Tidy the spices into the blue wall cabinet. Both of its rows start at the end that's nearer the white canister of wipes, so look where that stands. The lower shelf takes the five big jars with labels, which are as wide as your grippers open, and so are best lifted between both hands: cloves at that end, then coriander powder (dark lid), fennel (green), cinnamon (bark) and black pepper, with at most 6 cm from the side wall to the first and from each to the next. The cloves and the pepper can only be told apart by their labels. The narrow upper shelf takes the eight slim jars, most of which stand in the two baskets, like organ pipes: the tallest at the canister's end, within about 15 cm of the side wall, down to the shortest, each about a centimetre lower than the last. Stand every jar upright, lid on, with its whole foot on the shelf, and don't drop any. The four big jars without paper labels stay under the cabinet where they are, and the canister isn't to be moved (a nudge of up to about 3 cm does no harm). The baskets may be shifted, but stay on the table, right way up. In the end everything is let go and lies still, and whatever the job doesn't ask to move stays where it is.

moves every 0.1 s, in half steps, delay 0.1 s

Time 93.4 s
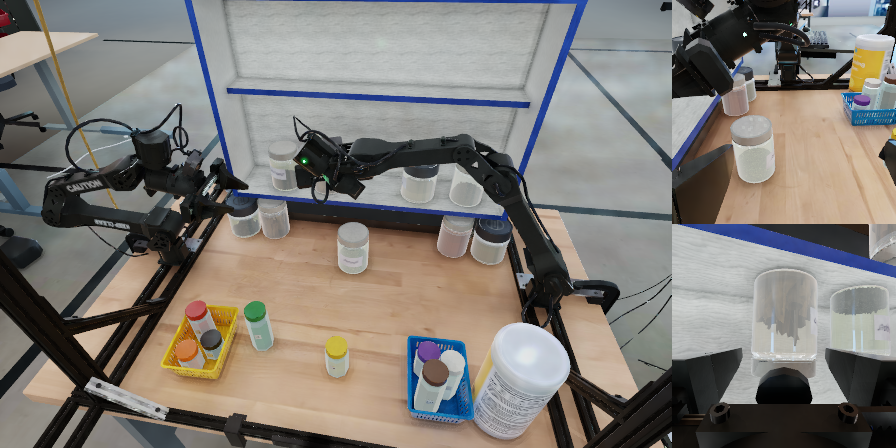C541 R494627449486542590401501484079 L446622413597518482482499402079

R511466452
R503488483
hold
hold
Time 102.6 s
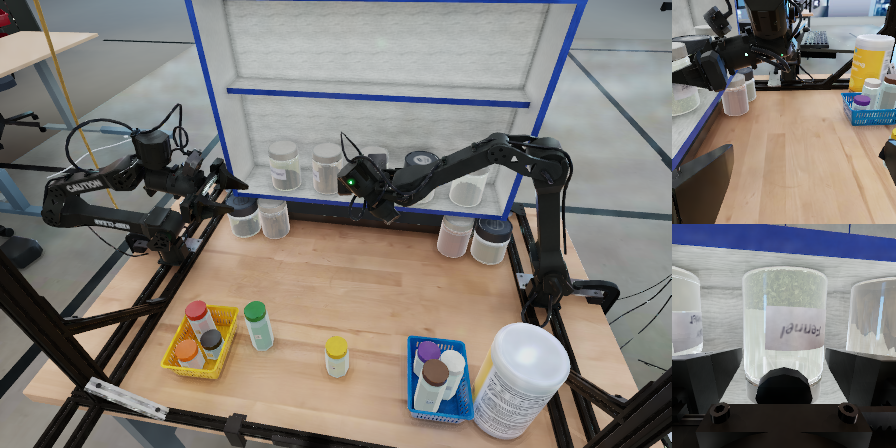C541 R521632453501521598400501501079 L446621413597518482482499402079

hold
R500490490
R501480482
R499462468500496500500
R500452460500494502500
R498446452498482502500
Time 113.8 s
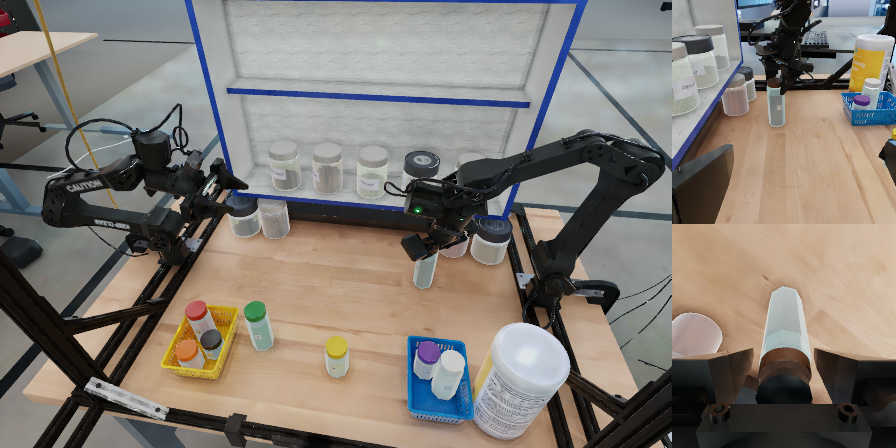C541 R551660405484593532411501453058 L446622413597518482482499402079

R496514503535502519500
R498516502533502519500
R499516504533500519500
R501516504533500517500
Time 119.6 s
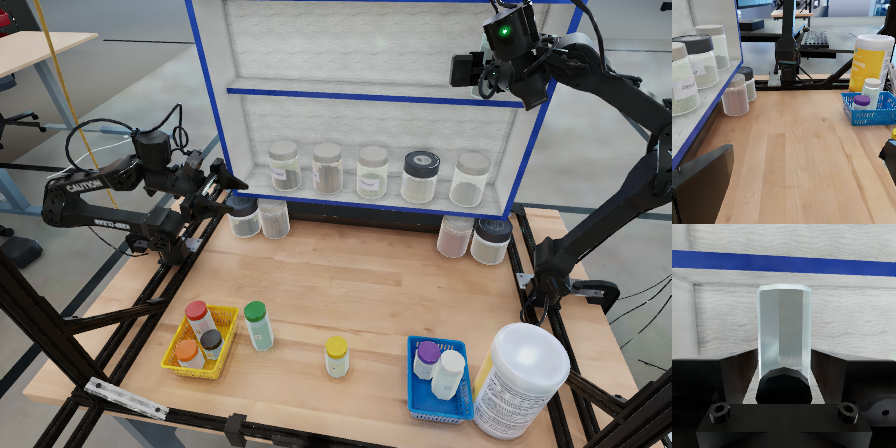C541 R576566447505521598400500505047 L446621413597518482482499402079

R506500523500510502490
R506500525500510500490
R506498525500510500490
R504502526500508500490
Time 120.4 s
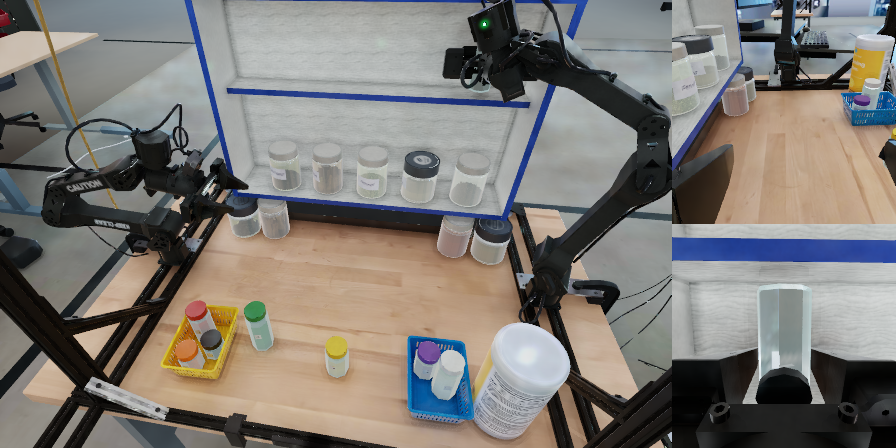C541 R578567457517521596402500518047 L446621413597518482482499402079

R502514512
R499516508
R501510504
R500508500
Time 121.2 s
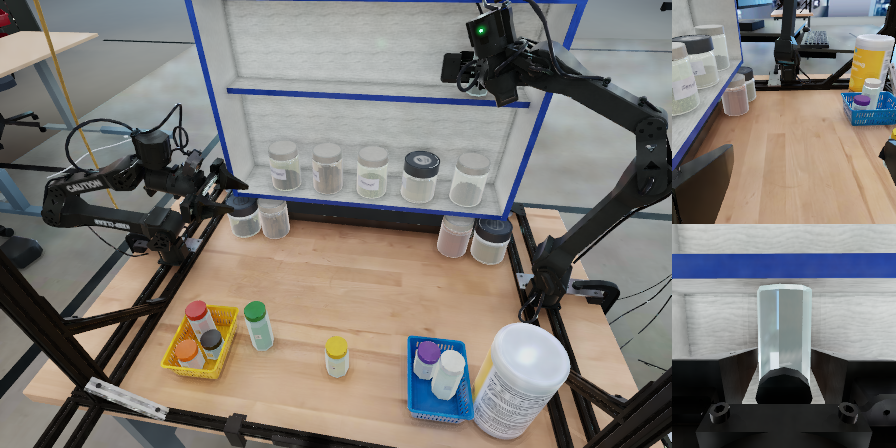C541 R578570459518521596402499519052 L446622413597518482482499402079

hold
hold
hold
R496502490
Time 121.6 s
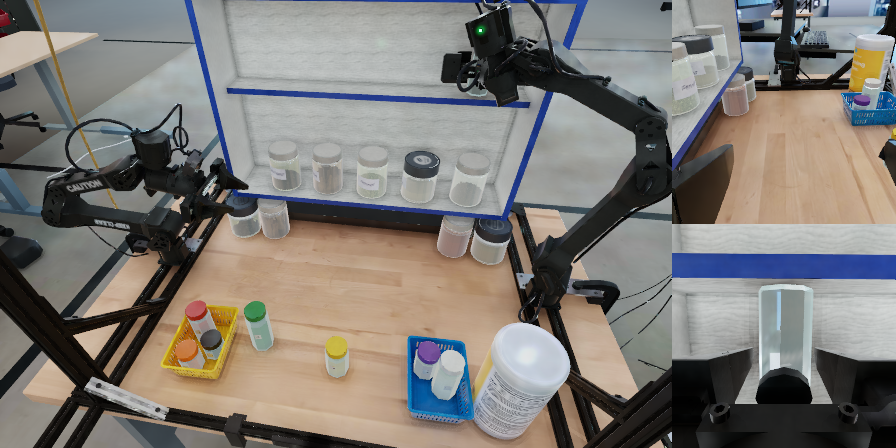C541 R579570459519521596402500519058 L446622413597518482482499402079

R497500482
R496498476
R499494478
R496488476
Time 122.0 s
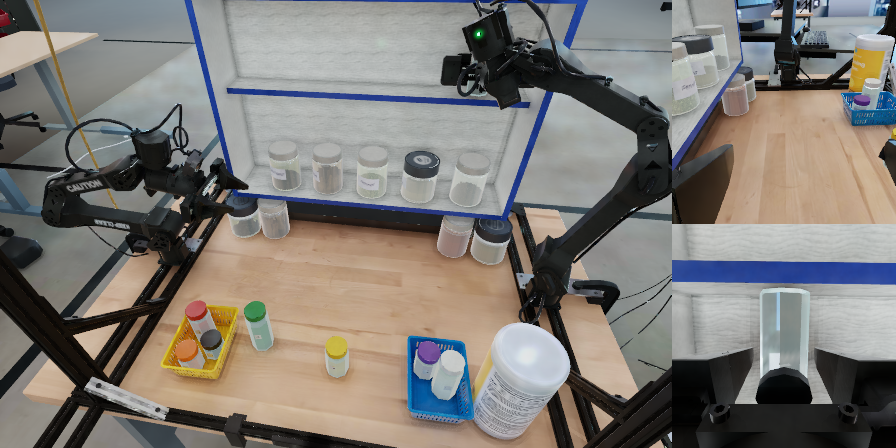C541 R578570456518521596402501519058 L446622413597518482482499402079

R496484476
R495470468500498500500
R494460462500496500500
R493448455500482500500
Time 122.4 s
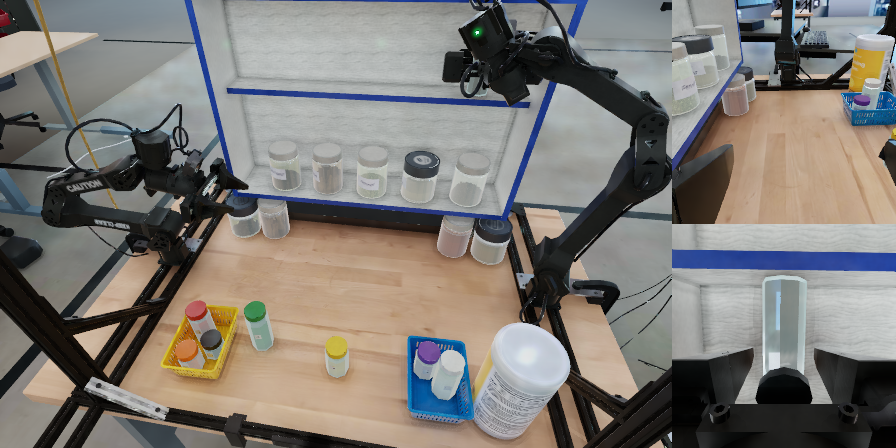C541 R577565450518521596402501518058 L446622413597518482482499402079

R492442451500470500500
R490440449500464500500
R490442449500466500500
R495466468500480500500
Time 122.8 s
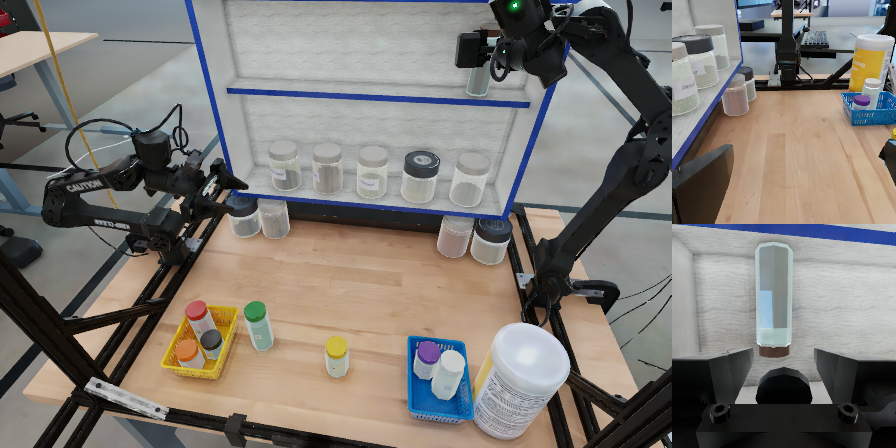C541 R574554440499521598400500499058 L446622413597518482482499402079

R500490490500494500500
hold
hold
hold
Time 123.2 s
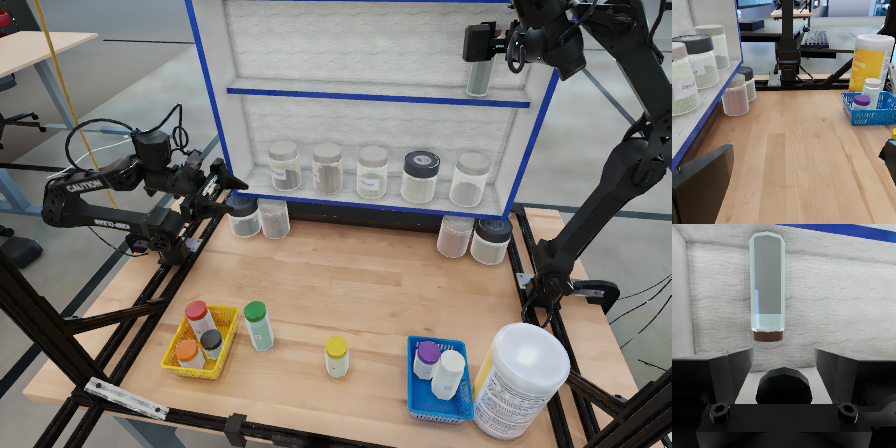C541 R574551437493521598400500493058 L446622413597518482482499402079

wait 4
R496502499500498498500
R486508498497494492500
R471518496496488485500
R455530495492480477500
R440544491489474469500
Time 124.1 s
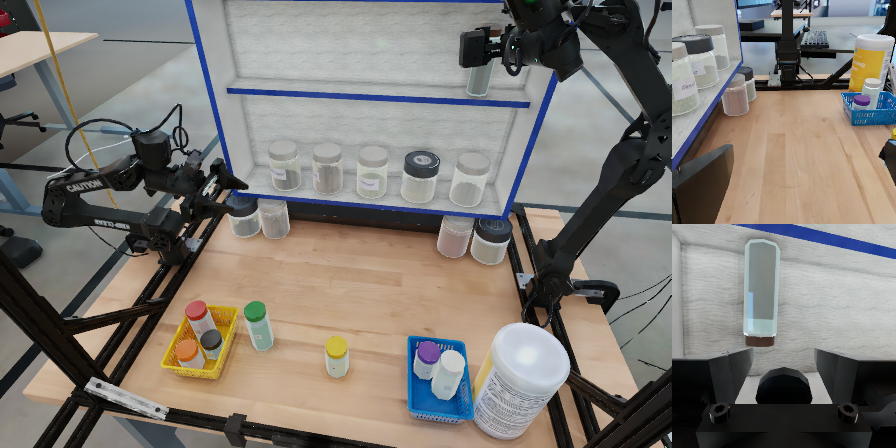C541 R570554437489524596401507487058 L446622413597518482482499402079

R431552485488468465500
R420564478488462459500
R415574473487456454500
R411584463486450450500
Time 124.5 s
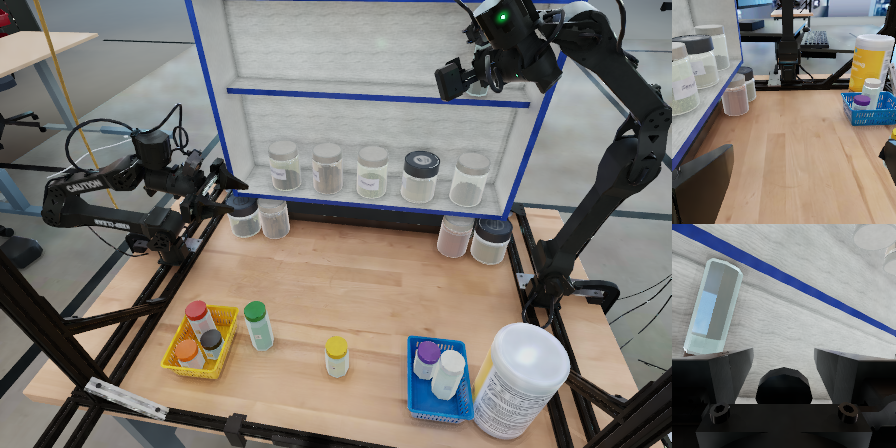C541 R557565433475537590411529464058 L446622413597518482482499402079

R412594453485444446500
R412602443485438444500
R419610434485434446500
R425614425487428445500
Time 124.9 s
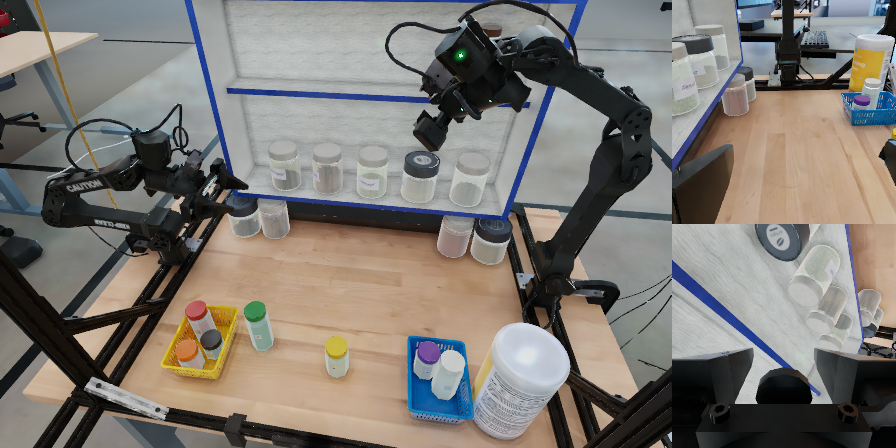C541 R540585423460558571448549430058 L446622413597518482482499402079

R434618415488424447500
R445618405486422450500
R458618401484420452500
R471614395483418456500
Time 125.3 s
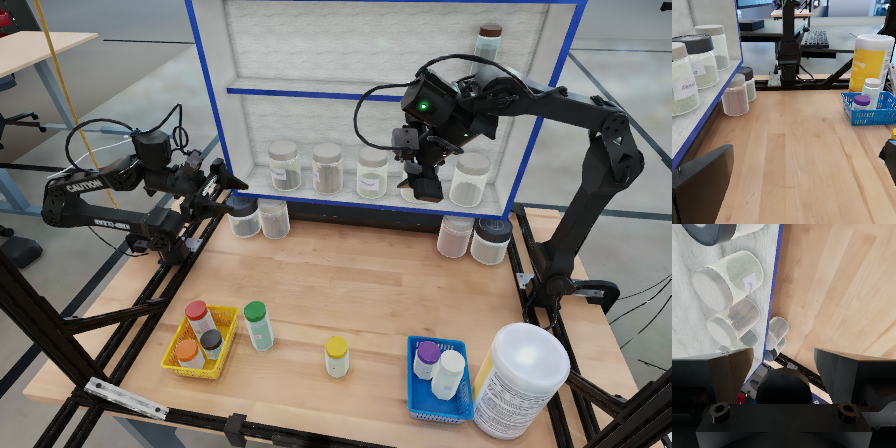C541 R529608405456580540509548413058 L446622413597518482482499402079

R485612391482416460500
R497606389479418467500
R507598392477418471500
R518588394476422475500
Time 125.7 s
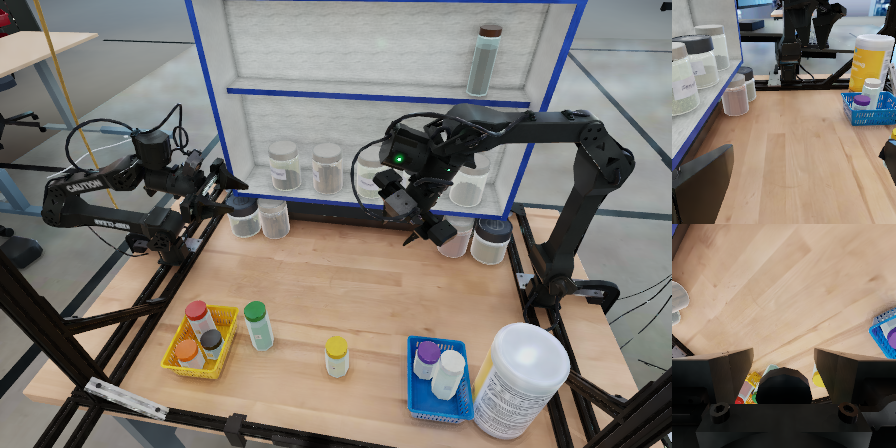C541 R528630384466594504565526429058 L446622413597518482482499402079

R529580398475426480500
R535570403471430484500
R539560411470436489500
R540550419470442491500
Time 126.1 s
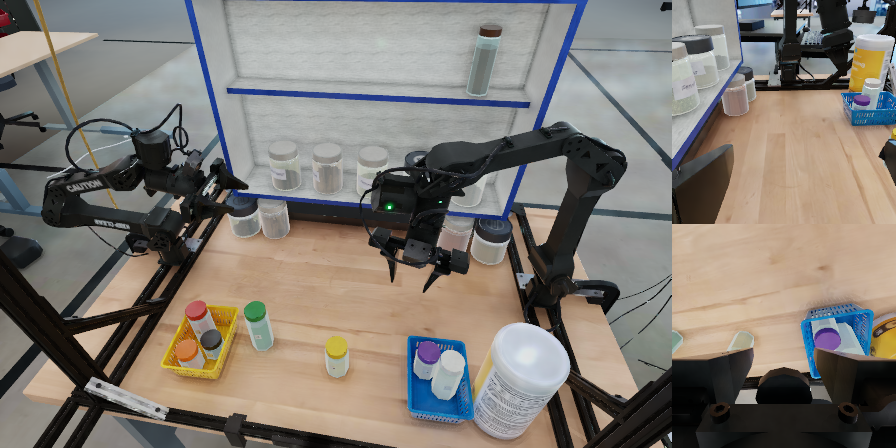C541 R534644365485595472594505466058 L446622413597518482482499402079

R541542427471446494500
R543534437471452496500
R540528445471460498500
R535522454475466498500
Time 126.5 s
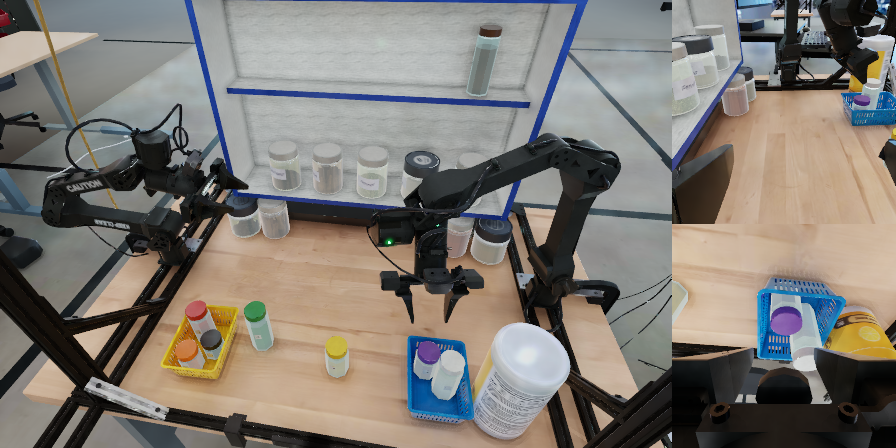C541 R542652351502586450600498501058 L446621413597518482482499402079

R530516461480472499500
R524512470484478501500
R519508479488486500500
R510506488492492499500
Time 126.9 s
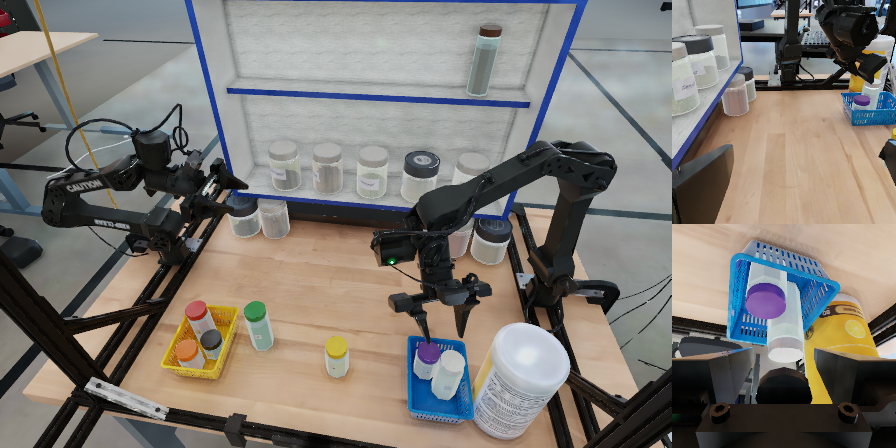C541 R548655344512578439598498518058 L446621413597518482482499402079

R503502495
hold
hold
hold
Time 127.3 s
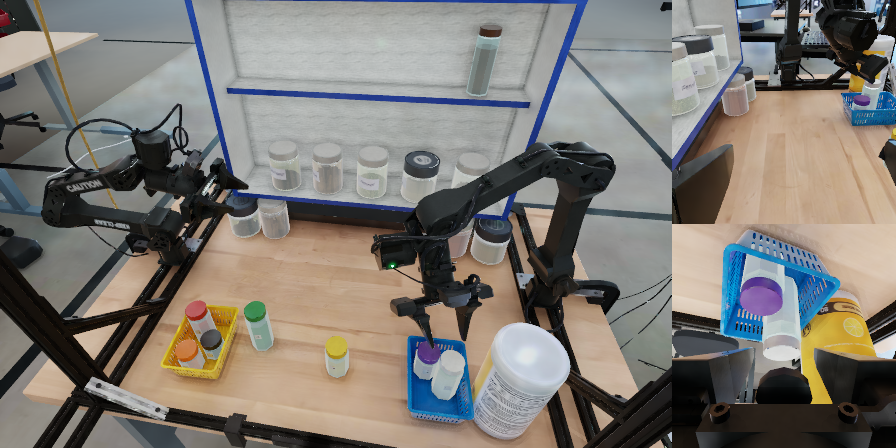C541 R549655343514577438598499520058 L446621413597518482482499402079

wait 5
R501508494500500502505
R500516486498500502505
R503522481
R501520484
R501520484
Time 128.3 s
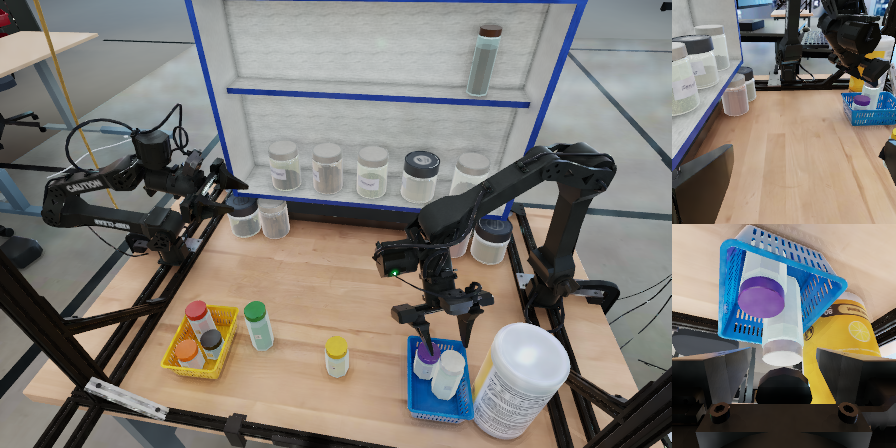C541 R549658340513577437598500521062 L446621413597518482482499402079

R501520482
R503520483
R503522483
R502518486
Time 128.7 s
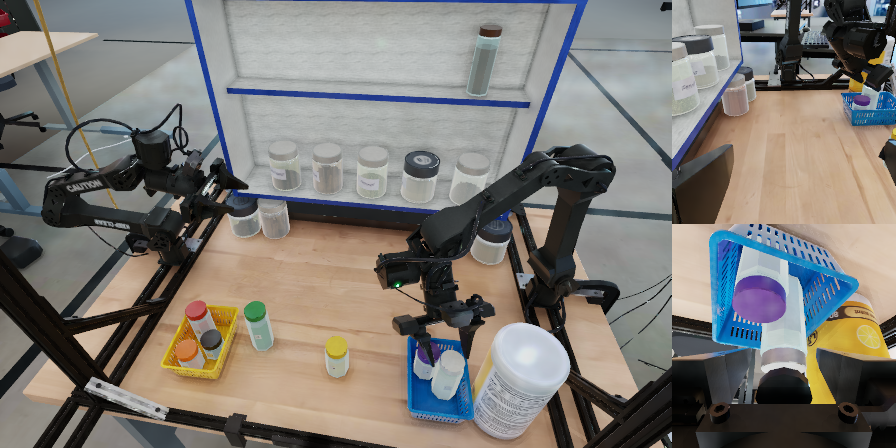C541 R550662337513577437598500521062 L446621413597518482482499402079

R502516488
R502512490
R503510493
R503506495
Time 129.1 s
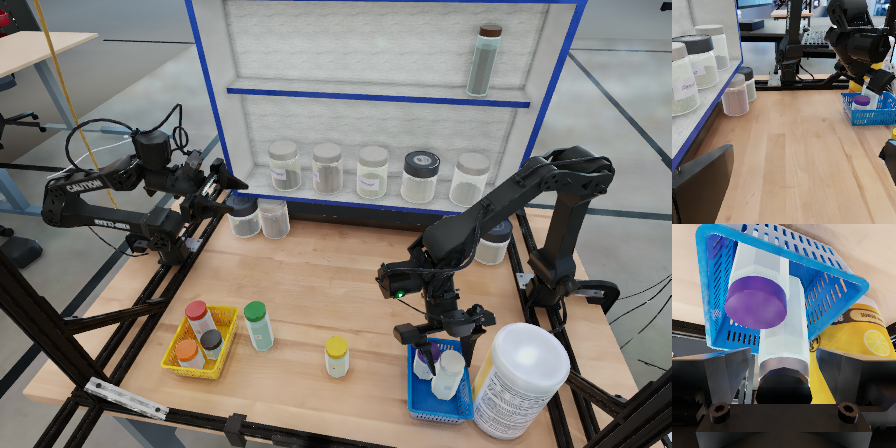C541 R550665335513577437598500521062 L446621413597518482482499402079

R501506496
R499504496500500500465
R500502498500500500465
R502502500500500500476
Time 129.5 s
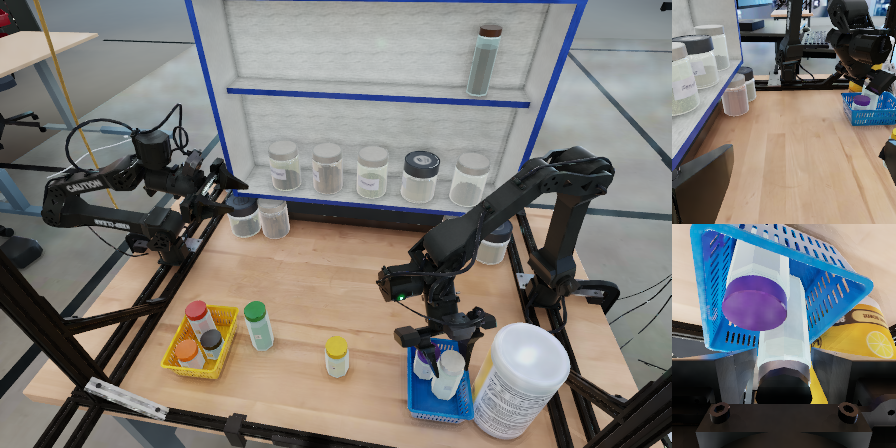C541 R550666334513577437598500521049 L446621413597518482482499402079

R502502500500500500481
R500500500500500500481
R500500500500500500481
R502480500
R502460500
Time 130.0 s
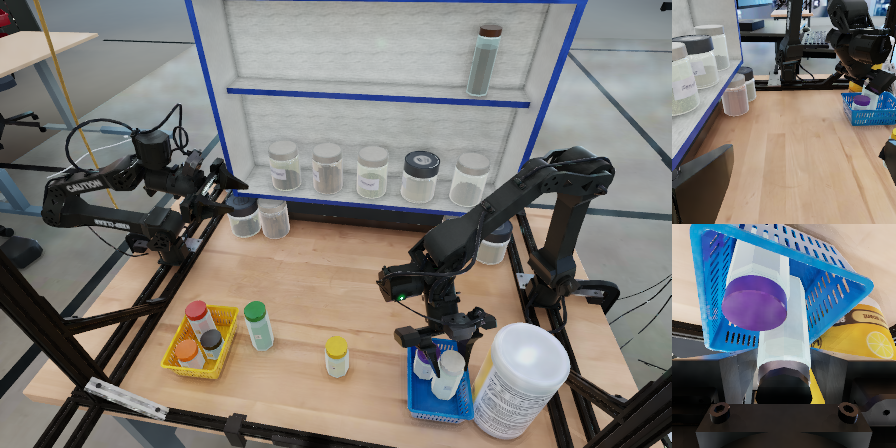C541 R550665334513577437598500521047 L446621413597518482482499402079

R500426500
R500406500
R502392502
R504388501
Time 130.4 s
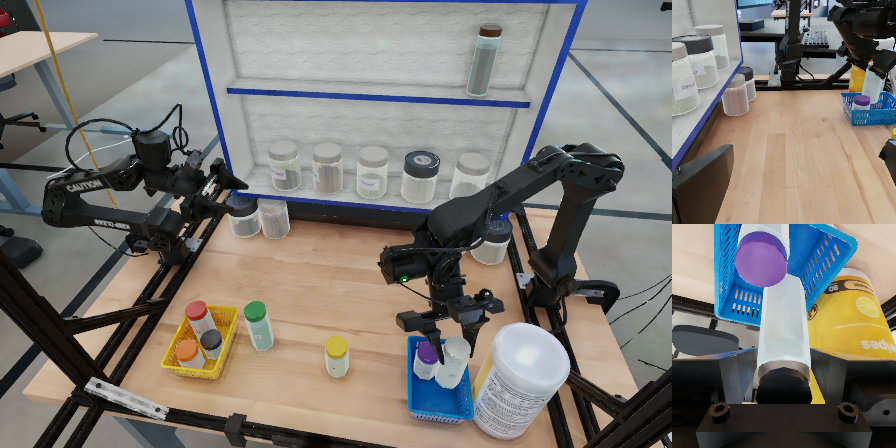C541 R550651334513577438598500521047 L446621413597518482482499402079

R504386501
R504386499
R502432500
R502476500
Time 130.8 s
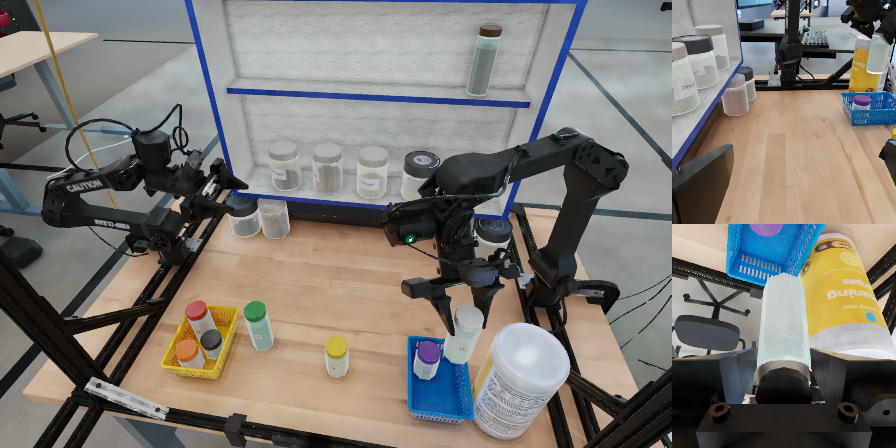C541 R550630334513577437598500521047 L446621413597518482482499402079

R500500500
hold
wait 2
R490502504500504500490
R469512509502514500490
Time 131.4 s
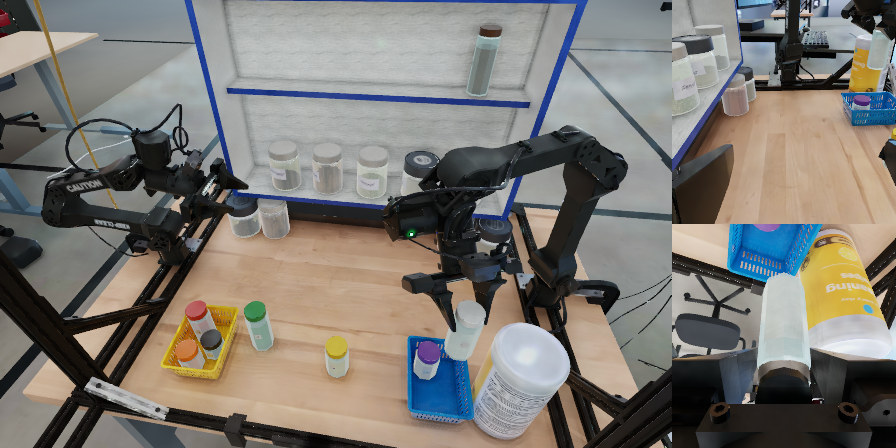C541 R550629334513577437598500520047 L446621413597518482482499402079

R438528520506528499490
R408540535508540499490
R386552548506552499490
R370558565504560501490
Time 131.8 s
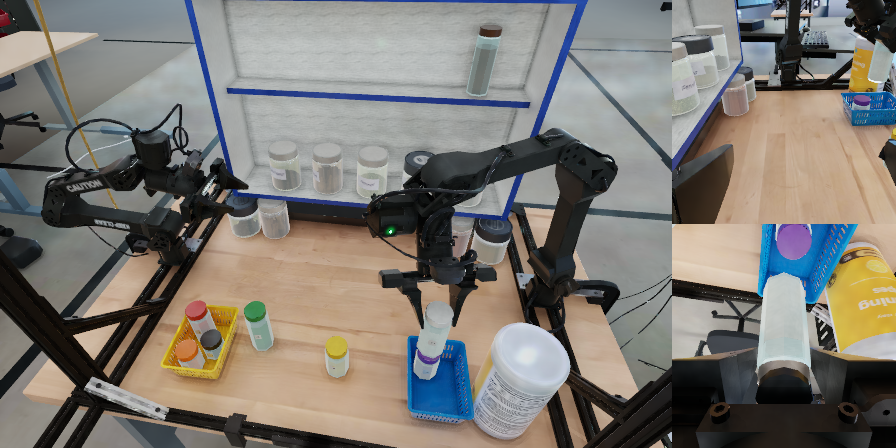C541 R537635339501579439600499500047 L446621413597518482482499402079

R365560580504568501490
R365564596502572500490
R371562605498574500490
R378558614495572505490
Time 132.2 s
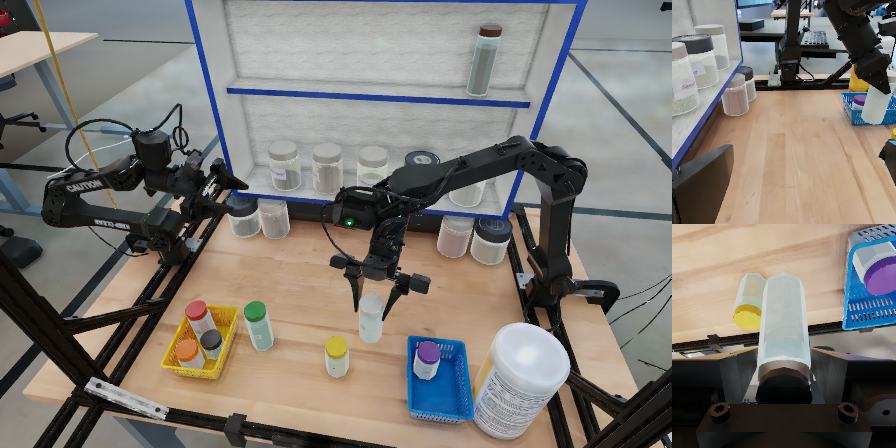C541 R510648355473581448589500455047 L446622413597518482482499402079

R396552613493568505490
R417546606493560505490
R436534593493550505490
R455526572493538505490
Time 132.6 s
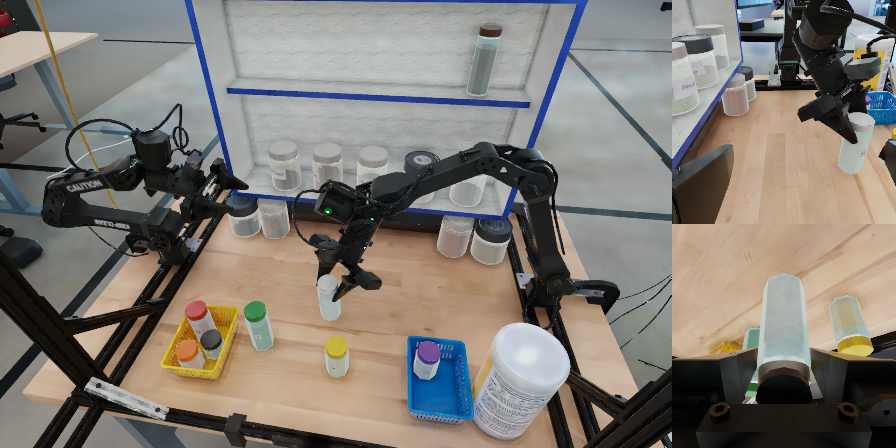C541 R491659377451579463560501420047 L446622413597518482482499402079

R474516543494524503490
R490506516498510500490
hold
hold
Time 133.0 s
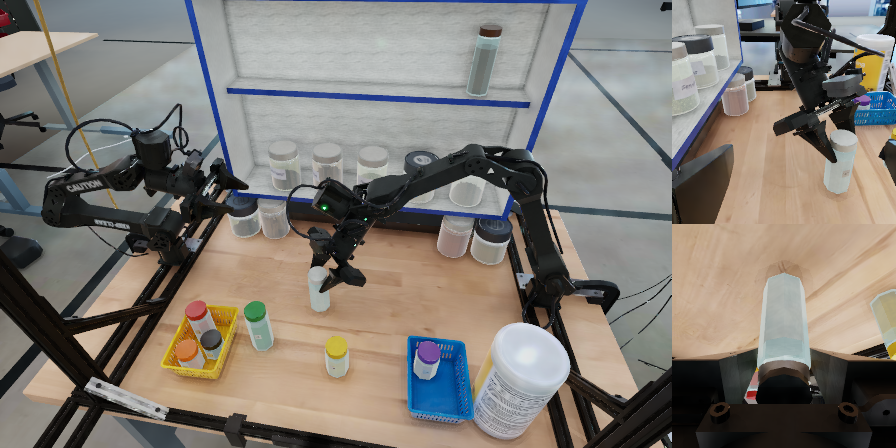C541 R486662384444577469548499412047 L446622413597518482482499402079

hold
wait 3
R500510502
R500518502
R500520502
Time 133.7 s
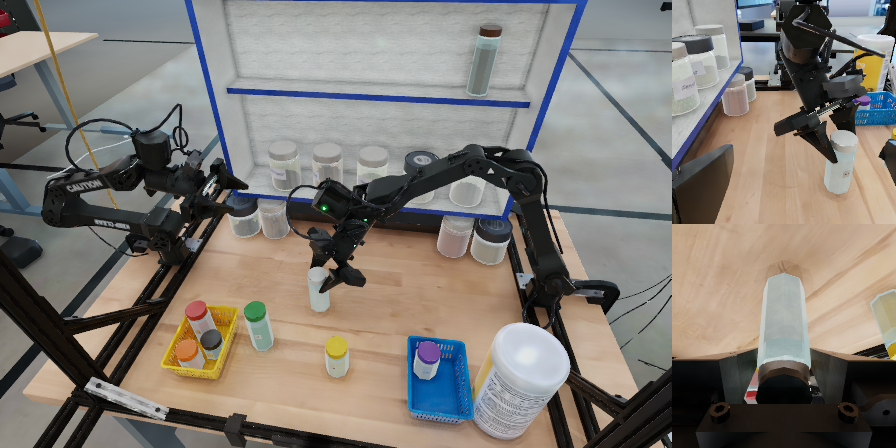C541 R486662384444577469548500412047 L446622413597518482482499402079

R500518502
R500514502
R500512500
R500510500
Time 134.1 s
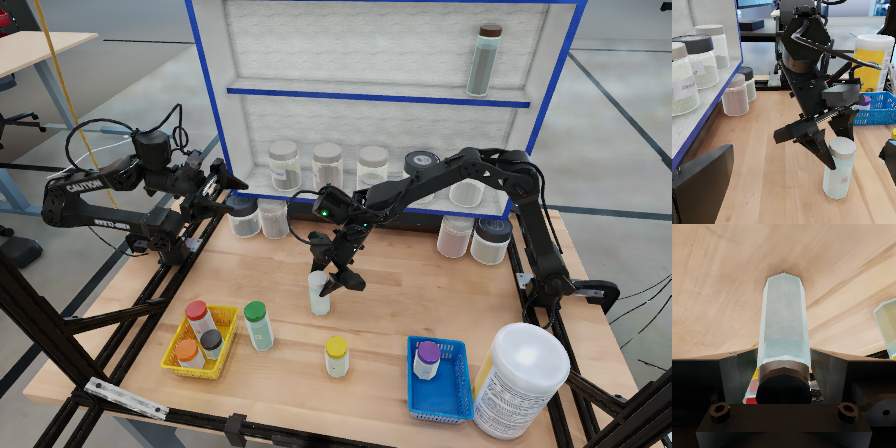C541 R486666384444577469548500412047 L446622413597518482482499402079

R500508500
R500504500500500500514
R500504500500500500512
R502504500500500500510
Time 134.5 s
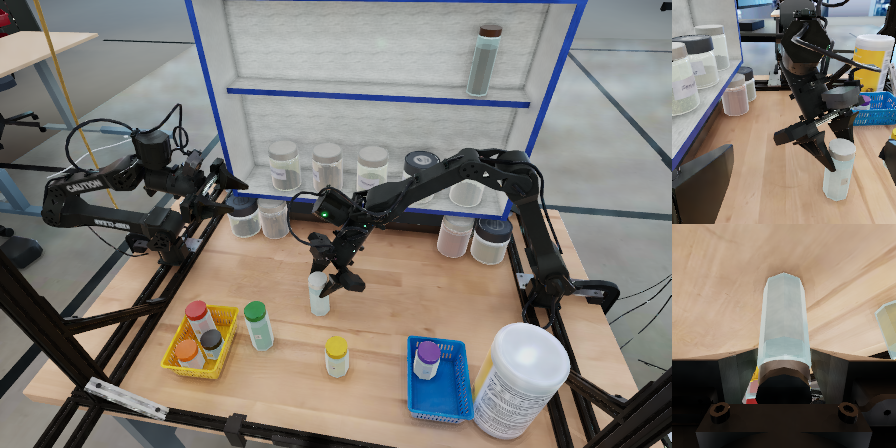C541 R486666384444577469548500412053 L446622413597518482482499402079

hold
R502504500
hold
R498504500492498513500
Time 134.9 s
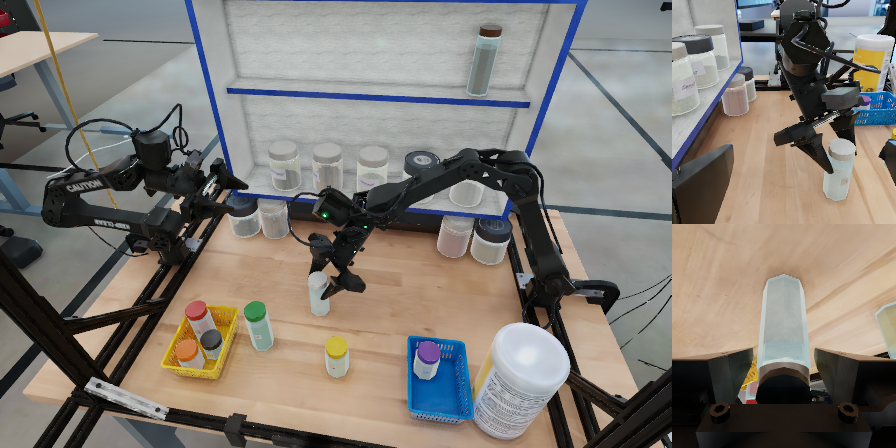C541 R486667384444577469548500412058 L446622413597518482482499402079

R498508500486498527500
R498512498483498533500
R500510498481500533500
R500510498481500533500
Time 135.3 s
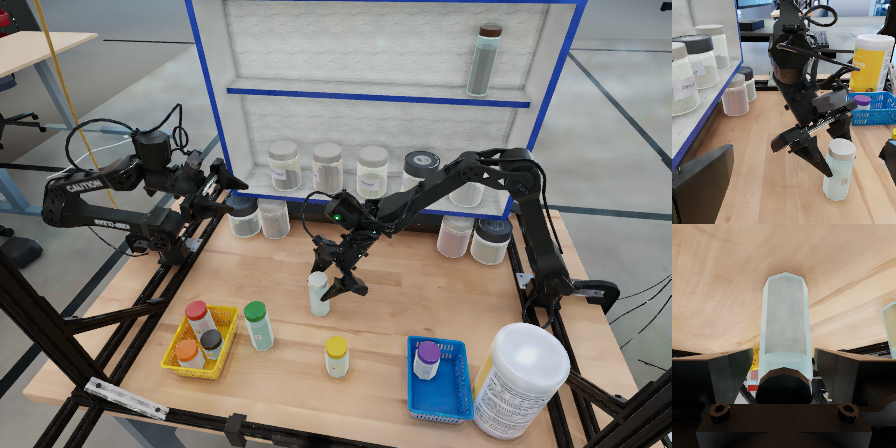C541 R485668384432563462549500413058 L446622413597518482482499402079

R500508500481500533500
R502512498481498531500
R500512500481498531500
R500510500483500533500
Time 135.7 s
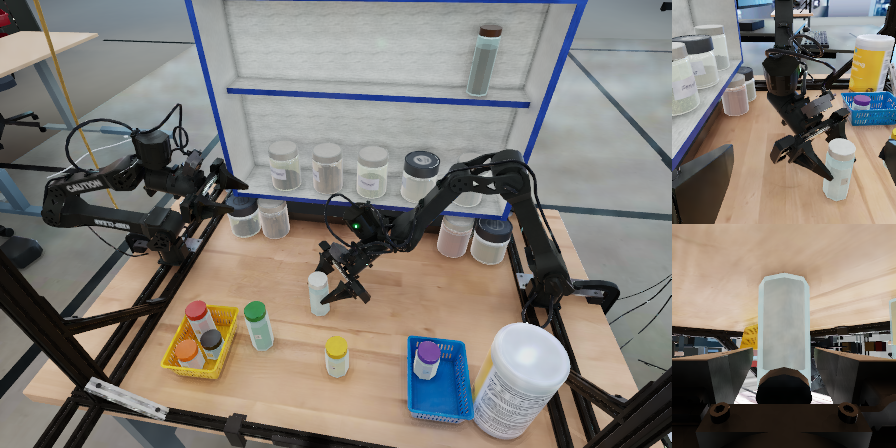C541 R485670384420540456548500413058 L446622413597518482482499402079

R500508500481500533500
R502506500489500518469
R502502500495498507469
R500502500500500500479
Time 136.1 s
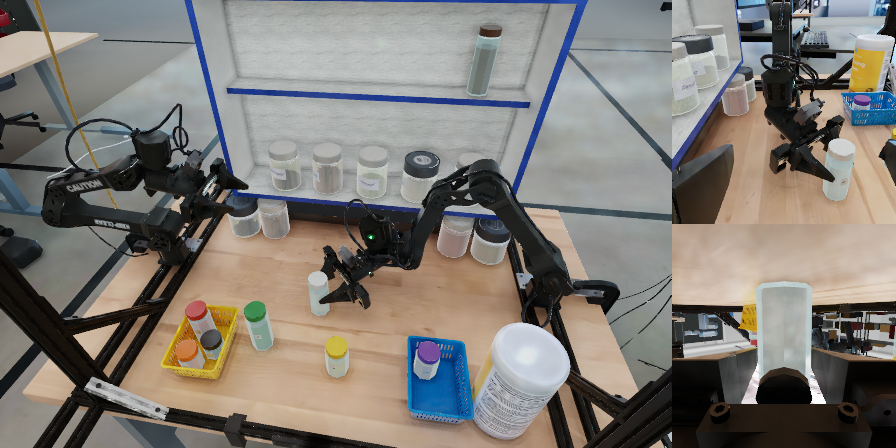C541 R485671384414520453548499412048 L446622413597518482482499402079

R500502500500500500481
R500502502500500500481
R502504500500500498481
R502482502
R502460500
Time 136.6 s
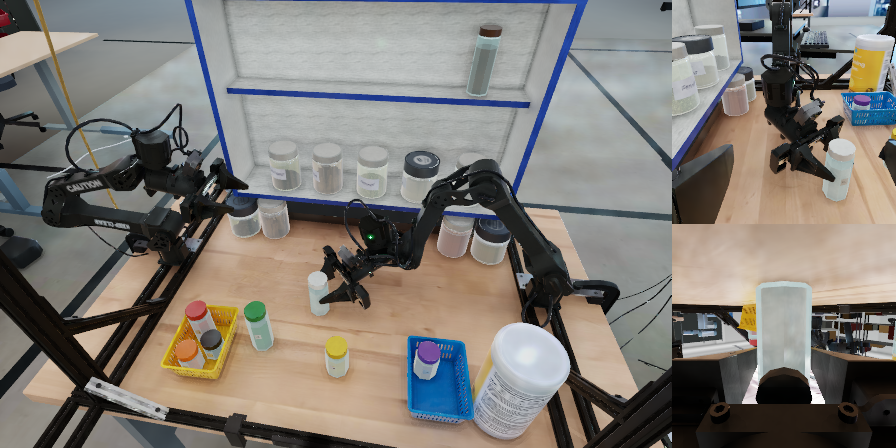C541 R485671384415521453548499413047 L446622413597518482482499402079

R507428503500504500490
R509402509500508502490
R522410525500522502490
R532422537498536502490
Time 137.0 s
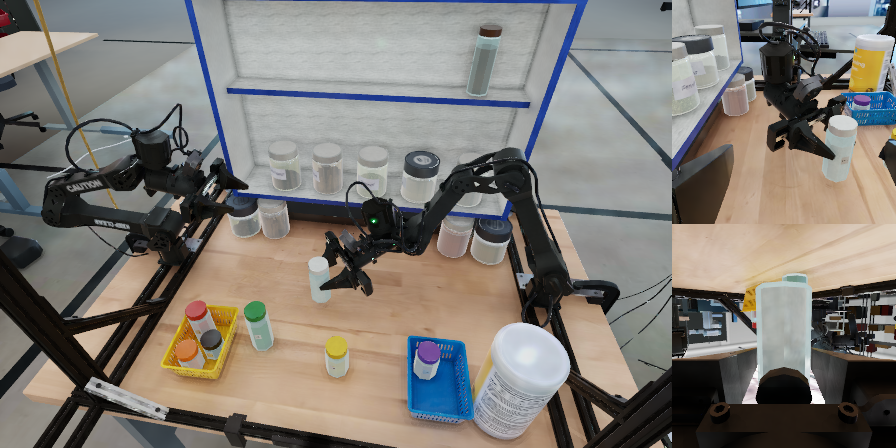C541 R486657385413522456545499411047 L446622413597518482482499402079

R539432544498540502490
R540430546498540502490
R539432544498540502490
R539434544498540500490
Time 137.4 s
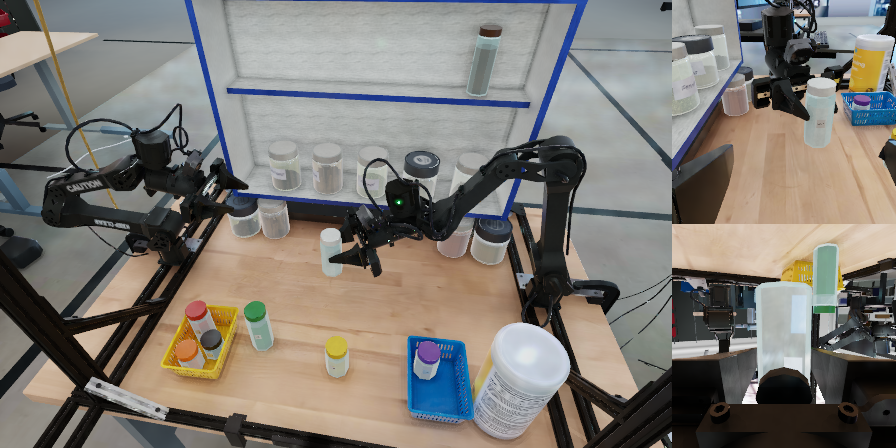C541 R493644394404522481519500402047 L446622413597518482482499402079

R539432544498540500490
R542430546498540502490
R544430546498542502490
R541432544498542502490
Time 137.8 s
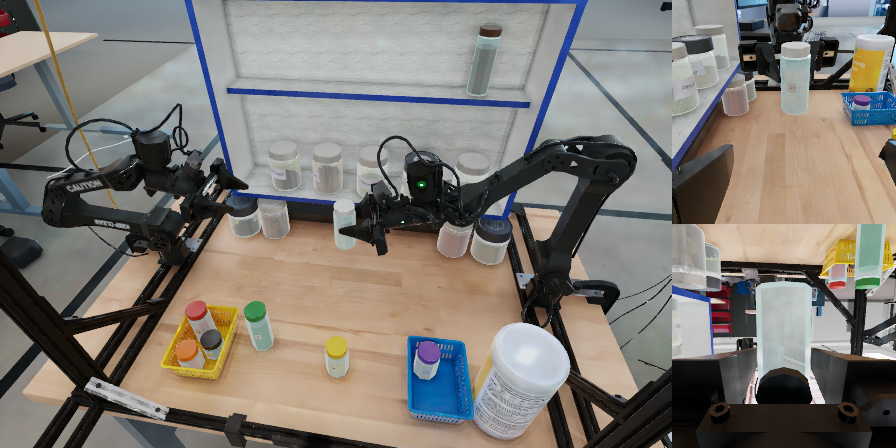C541 R501631403403522509491500400047 L446622413597518482482499402079

R541432544498540502490
R541428544498540502490
R543428544498540502490
R543430544498540502490
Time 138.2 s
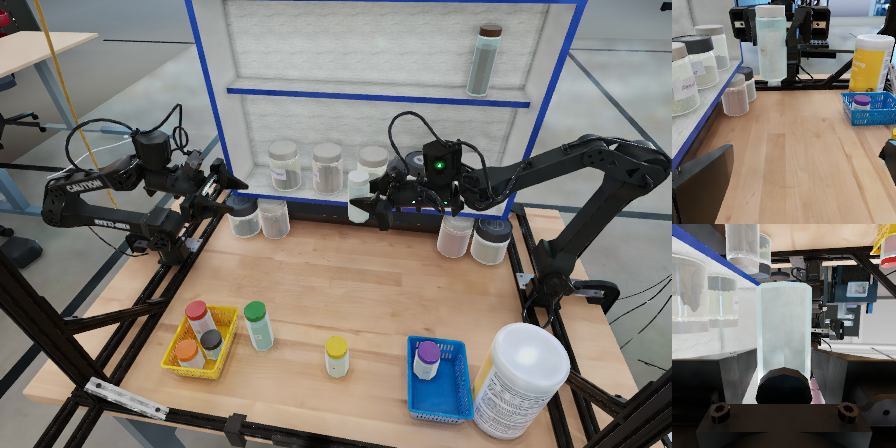C541 R508618412409522536464500407047 L446621413597518482482499402079

R543430544498540502490
R543430542498540502490
R543432542498540502490
R543430542498540502490
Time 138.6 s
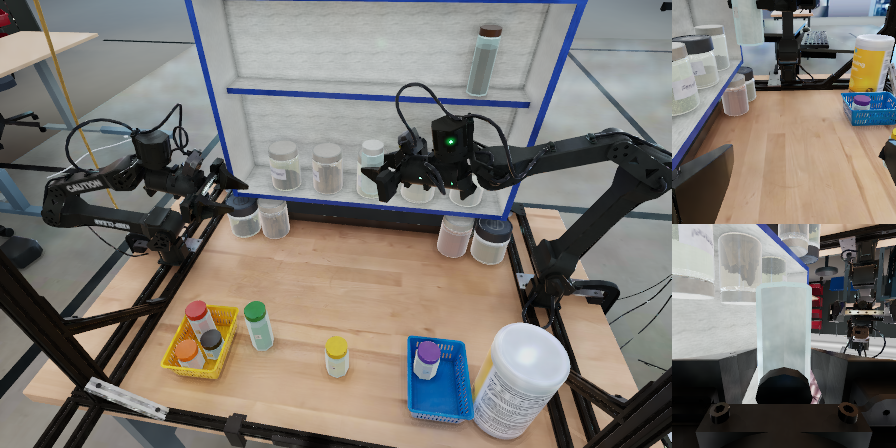C541 R516605420423522559439500421047 L446621413597518482482499402079

R545432543498540502490
R547432543498540502490
R545432542500540502490
R545432543500542500490
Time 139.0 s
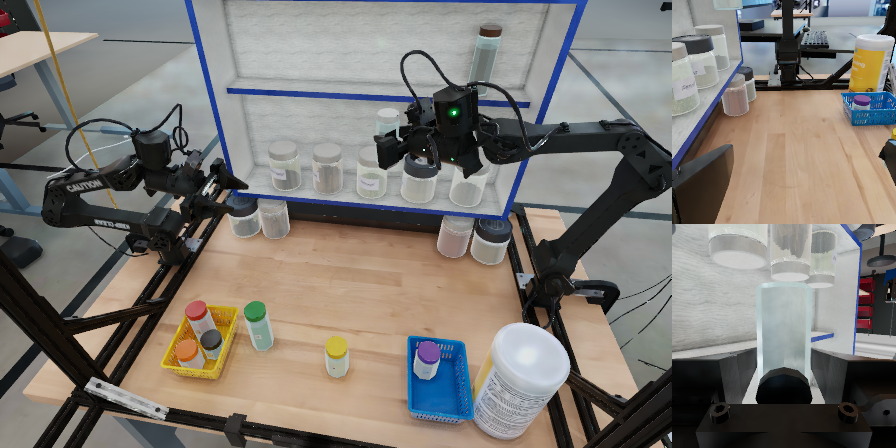C541 R524592429442521578420500440047 L446621413597518482482499402079

R545432542498540502490
R545432542498540502490
R545430542498540502490
R547432541500540502490
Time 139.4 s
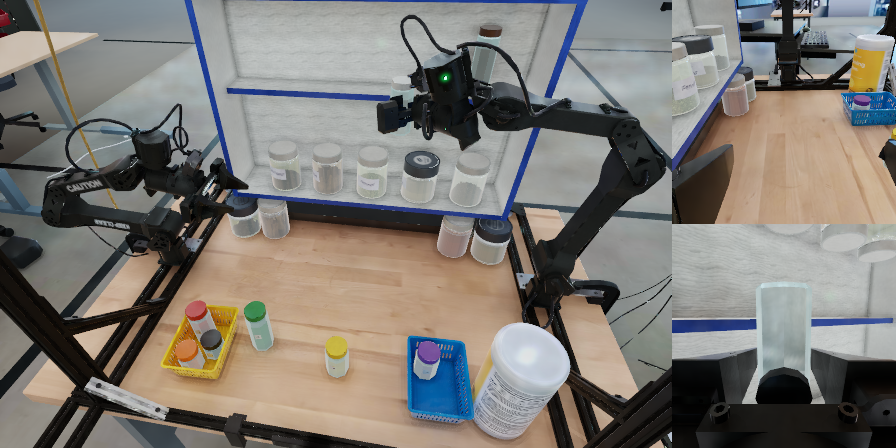C541 R532579438466521591406501465047 L446621413597518482482499402079

R547432539500540502490
R547432539500540502490
R528458522500524502490
R511484506500508502490
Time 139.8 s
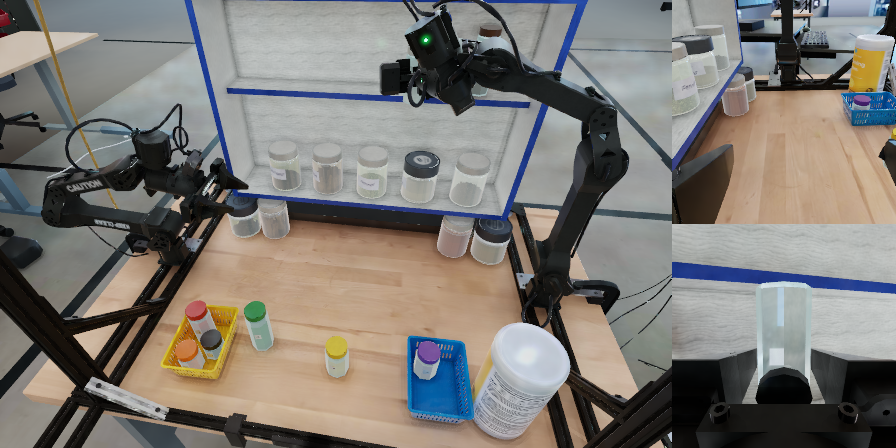C541 R540566446491521597400501491047 L446621413597518482482499402079

hold
hold
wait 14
R502500510
R501500520
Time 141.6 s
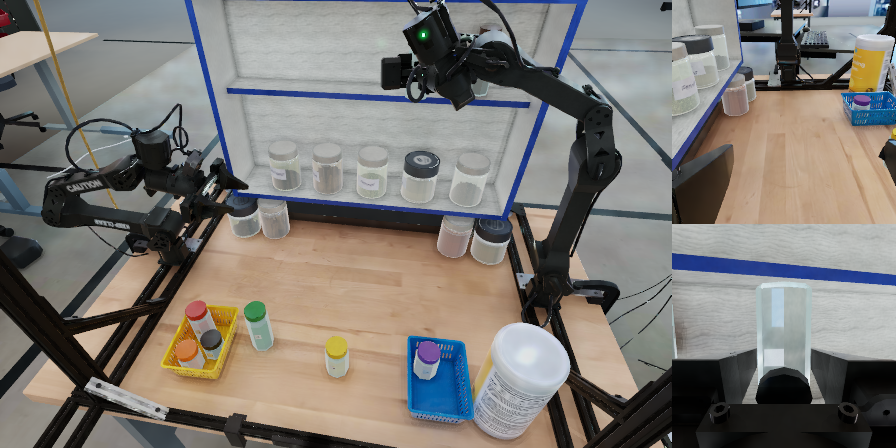C541 R541565446493521598400500492047 L446622413597518482482499402079

R504502526
R504502526
R506502525
R506502525
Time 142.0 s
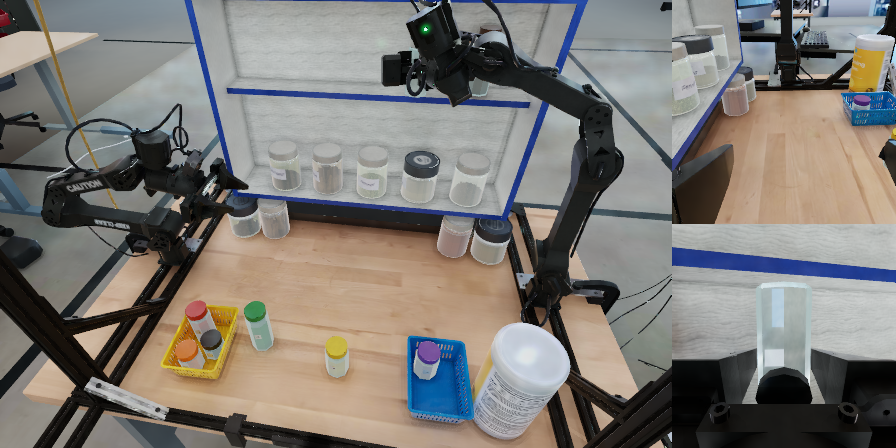C541 R542566451492521597400500492047 L446622413597518482482499402079

R504504526
R504502526
R504500526
R504502526
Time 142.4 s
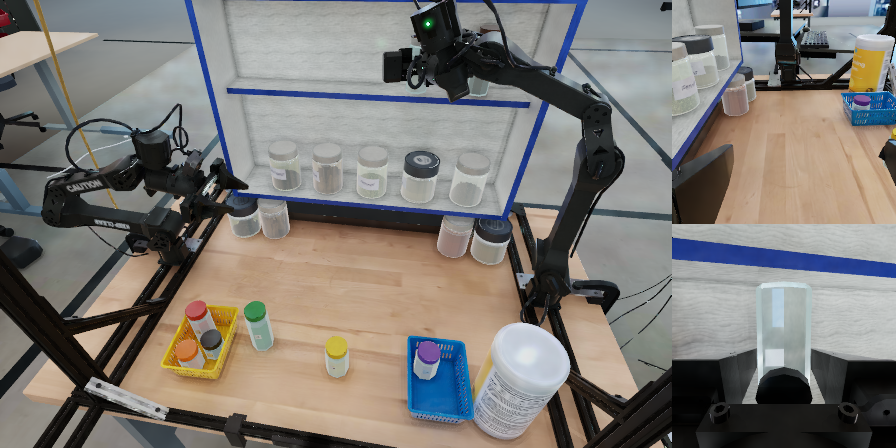C541 R543566457492521597400500492047 L446622413597518482482499402079

R504504526
R504504524
R504506526
R502508524
